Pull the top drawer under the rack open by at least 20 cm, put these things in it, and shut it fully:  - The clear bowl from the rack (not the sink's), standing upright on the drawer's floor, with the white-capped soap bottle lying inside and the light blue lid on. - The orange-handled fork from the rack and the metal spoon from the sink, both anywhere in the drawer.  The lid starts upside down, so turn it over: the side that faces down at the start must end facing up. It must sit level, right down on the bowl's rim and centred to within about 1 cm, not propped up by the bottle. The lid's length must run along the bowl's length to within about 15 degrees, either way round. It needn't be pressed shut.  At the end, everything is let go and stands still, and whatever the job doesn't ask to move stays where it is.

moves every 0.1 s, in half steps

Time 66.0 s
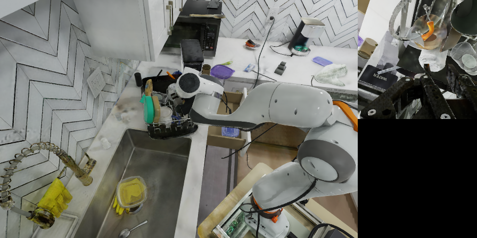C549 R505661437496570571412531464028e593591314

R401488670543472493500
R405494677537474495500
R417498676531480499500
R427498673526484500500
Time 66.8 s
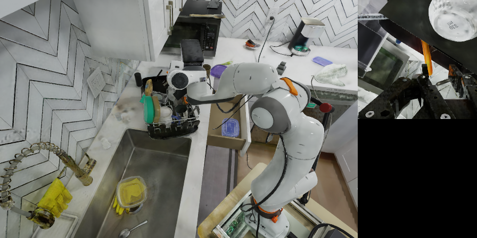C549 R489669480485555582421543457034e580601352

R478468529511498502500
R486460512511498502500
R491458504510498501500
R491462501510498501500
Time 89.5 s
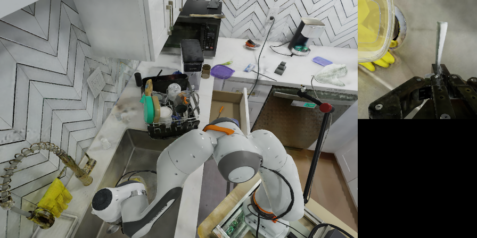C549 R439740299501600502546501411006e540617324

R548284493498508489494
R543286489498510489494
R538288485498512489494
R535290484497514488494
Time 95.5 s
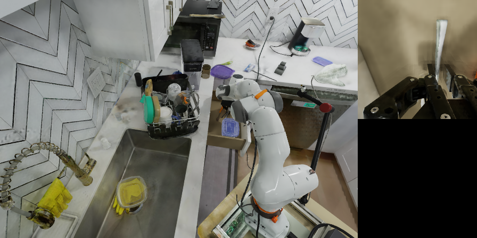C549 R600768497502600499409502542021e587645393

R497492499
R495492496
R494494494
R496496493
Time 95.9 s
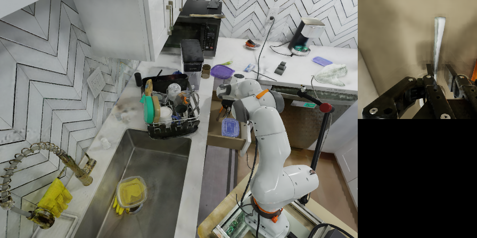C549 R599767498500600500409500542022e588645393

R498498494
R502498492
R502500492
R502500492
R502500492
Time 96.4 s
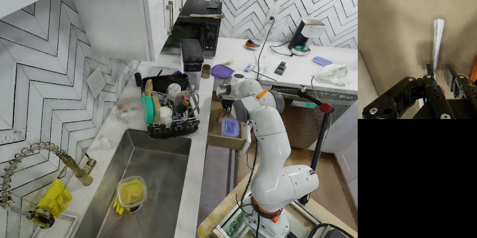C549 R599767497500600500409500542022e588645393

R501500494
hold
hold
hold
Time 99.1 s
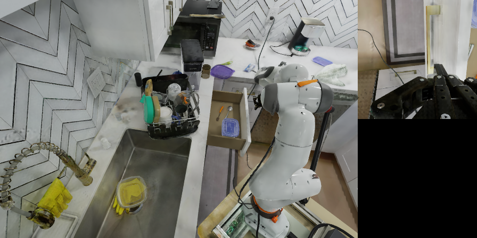C549 R633731470477597504406477524000e604611371

R475596516507500517500
R463572527506502513500
R454538535505502508500
R450514537505502508500
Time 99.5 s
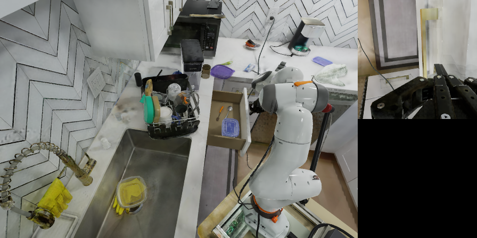C549 R627742470471595506408470524000e605615375

R430504539509504518500
R409502540514508529500
R377506545517512541500
R353506546520512549500
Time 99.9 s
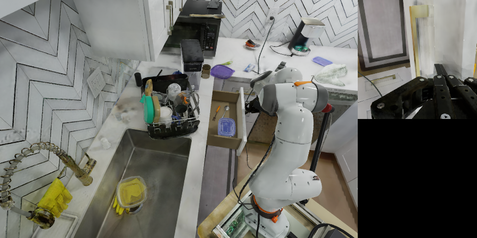C549 R617743473459591512413457526000e605615375

R342506547520512552500
R342506547519512555500
R348508545518510553500
R355508542518510550500
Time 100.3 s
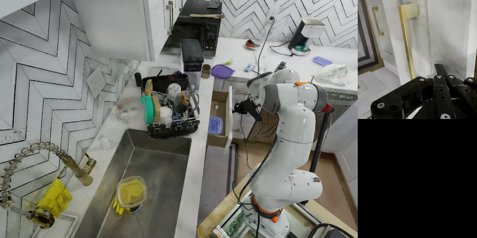C549 R595743477440576524429435527000e605616376

R364508541516506547500
R370508540516504542500
R373506540514502539500
R374504542512500537500
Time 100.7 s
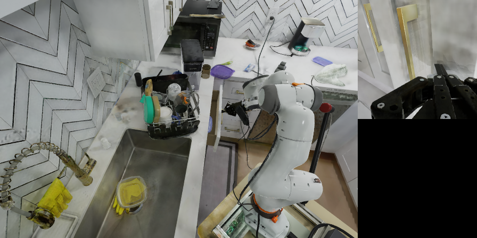C549 R577745480429563531442422525000e605619379

R383500541512498533500e513546534
R390498544511498528500e513546534
R411496544508498523500
R433494544507500517500
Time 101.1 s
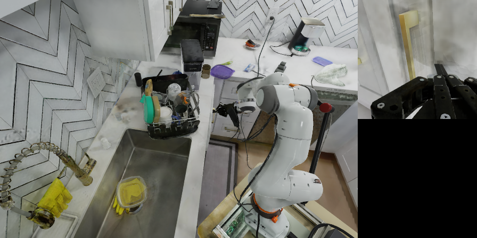C549 R562746481423555532450416522000e605622381

R450494545506500513500
R459494544507502510500
R473496542505502508500
R481496541504502507500
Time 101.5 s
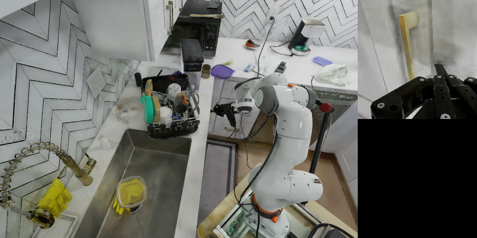C549 R558746481421553531452415521000e604623382

R486496540504502507500
R488496539504502507500
R486496538504502507500
R486496538504502507500
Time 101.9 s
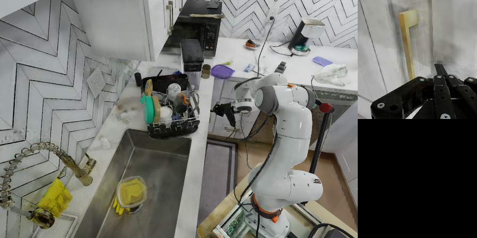C549 R558746482421552532452415521000e604624383

R487496535503502505500
R490494528503502505500
R489492519
R486492512
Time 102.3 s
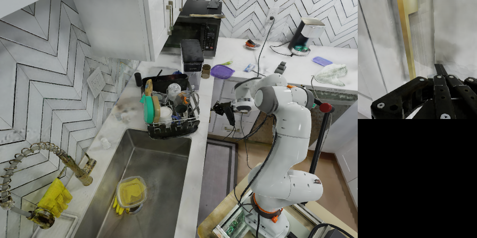C549 R558746486421551534453414520000e605626384

R486492504
R486492500
R483492497
R483490497
R483490497
R483490497
R483490497
R483490497
R483490497
R515486490
R545482485
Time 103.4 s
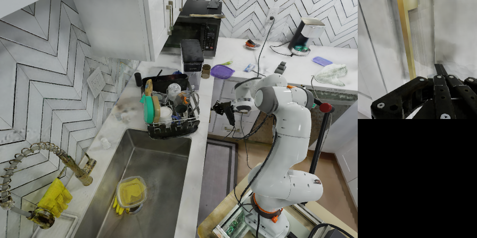C549 R558746487421551534454414520000e606626384

R572472479501498502540
R601466472500498500540
R615460463499496498540
R615456456498494497540
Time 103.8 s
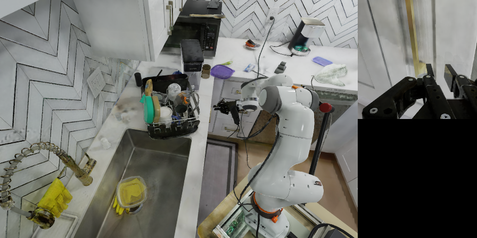C549 R569743488420548536456412519027e610626384

R583462455497494495540
R551472454495496496540
R527484454494496494540
R516490451492494496537
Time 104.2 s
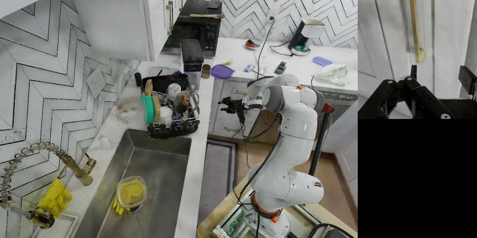C549 R575740488420547537456412518066e613624382

R516492451492494496527
R517490453494494494517
R519490459494498494508
R515490468495500496500
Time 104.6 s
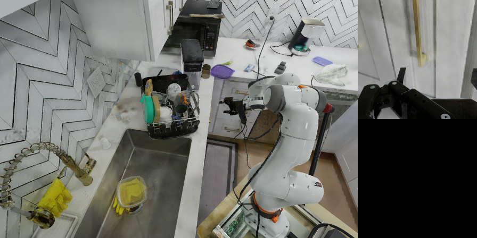C549 R577740484420549534455413518088e612622381

R506494480
R500498488
R495504496
R497506502
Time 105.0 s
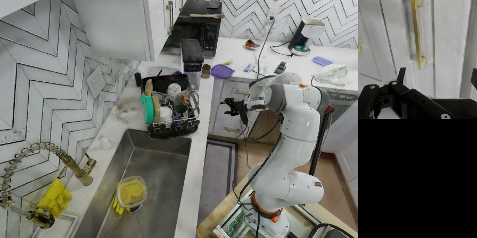C549 R577738481420550533454413519088e612620379

R499506506
R503506508
R503504508
R503504508
R501504509
R501504509
R501504509
R501504509
R501504509
R500504507
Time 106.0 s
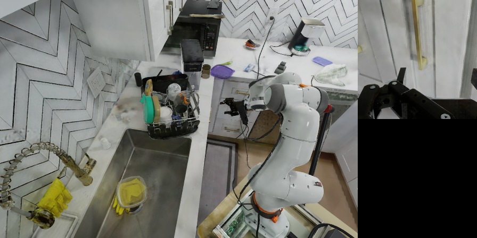C549 R577739482420550533454413519088e612620379

R499504506
R501502504
hold
hold
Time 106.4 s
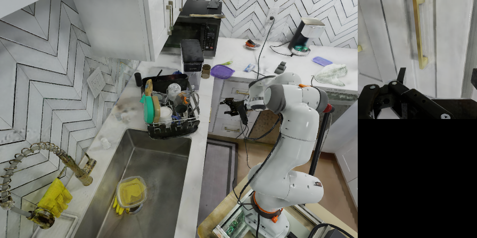C549 R577739482420550533454413519088e612621379

hold
hold
hold
hold
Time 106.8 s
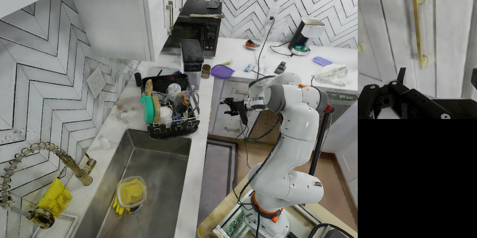C549 R577739482420550533454413519088e612621379

done
